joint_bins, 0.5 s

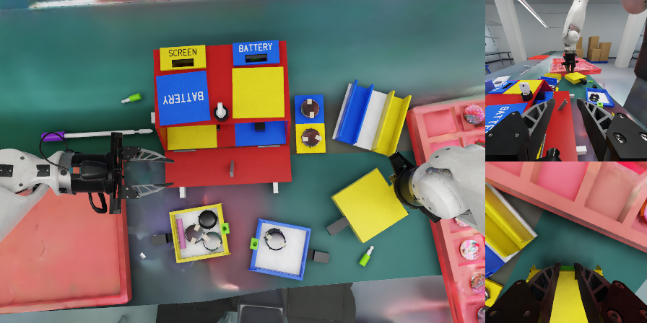R joints 35 -58 -87 -110 -151 -2 -23, 317 -285 55, 0 -1 -100, -84 -54 1, 24. L joints -8 -24 54 -85 -79 -42 -61, 344 180 175, 0 -97 -26, -100 0 0, 38. Camera 301 -1 868, 9 5 -99, 0 -100 -5

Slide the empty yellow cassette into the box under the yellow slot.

130 128 127 127 128 128 127 27 129 128 128 128 126 131 126 121
